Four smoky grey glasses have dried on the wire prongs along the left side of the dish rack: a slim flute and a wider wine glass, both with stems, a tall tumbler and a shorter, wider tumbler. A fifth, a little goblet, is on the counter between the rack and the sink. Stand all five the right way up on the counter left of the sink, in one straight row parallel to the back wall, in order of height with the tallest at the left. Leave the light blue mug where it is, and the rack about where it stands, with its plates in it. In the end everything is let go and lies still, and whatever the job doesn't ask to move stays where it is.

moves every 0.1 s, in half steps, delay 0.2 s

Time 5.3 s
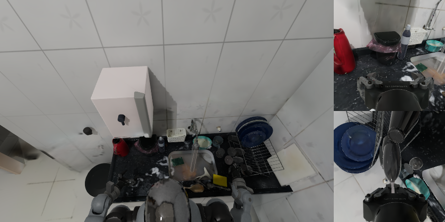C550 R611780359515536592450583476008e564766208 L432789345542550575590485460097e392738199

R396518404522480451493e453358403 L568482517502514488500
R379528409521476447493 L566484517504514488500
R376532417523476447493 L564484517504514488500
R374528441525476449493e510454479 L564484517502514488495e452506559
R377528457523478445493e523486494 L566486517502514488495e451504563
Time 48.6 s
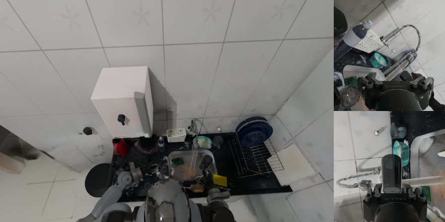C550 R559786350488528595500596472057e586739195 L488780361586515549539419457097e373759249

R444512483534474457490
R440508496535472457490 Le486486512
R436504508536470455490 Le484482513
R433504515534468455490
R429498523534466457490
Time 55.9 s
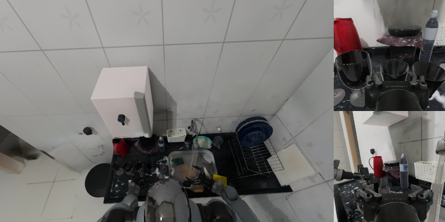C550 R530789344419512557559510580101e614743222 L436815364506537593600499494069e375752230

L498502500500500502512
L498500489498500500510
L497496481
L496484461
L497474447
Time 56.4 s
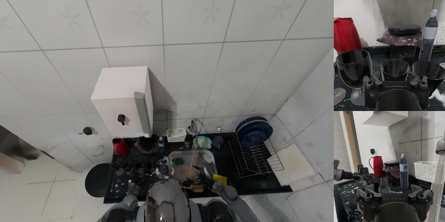C550 R530789344419512557559510580101e614743222 L436815363506538592600499493079e374750229

L487470433500500500507
L475466429500500500507
L464472437500500500516e471410479
L460474449500500500513e474414488
L467484466500500502513
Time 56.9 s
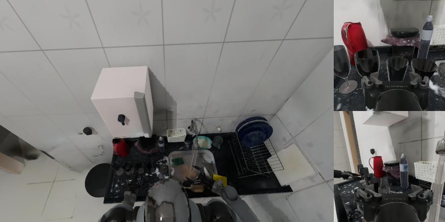C550 R530790344419512557559510580101e614743222 L431809348506537593600499494087e368735225

L479488480500500500507
L489494490
L496498497
hold
hold
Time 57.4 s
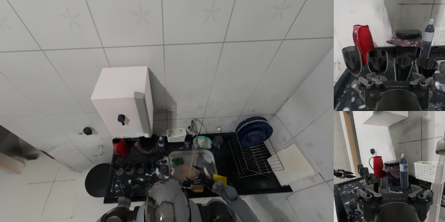C550 R530790344419512557559510580101e614743222 L425806341506537593600499494101e364723224

hold
hold
hold
hold
hold
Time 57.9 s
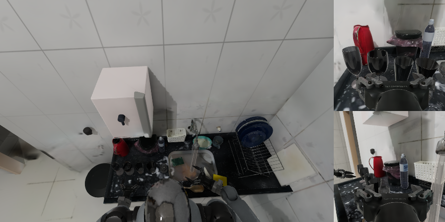C550 R530790344419512557559510580101e614743222 L425806341506537593600499494101e364723224

hold
hold
hold
hold
hold
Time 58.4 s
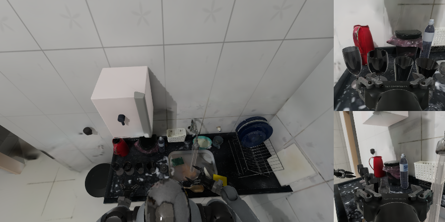C550 R530790344419512557559510580101e614743222 L425806341506537593600499494101e364723224

hold
hold
hold
hold
hold
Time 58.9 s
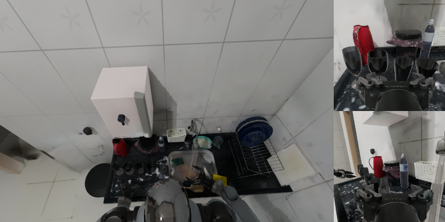C550 R530790344419512557559510580101e614743222 L425806341506537593600499494101e364723224

done
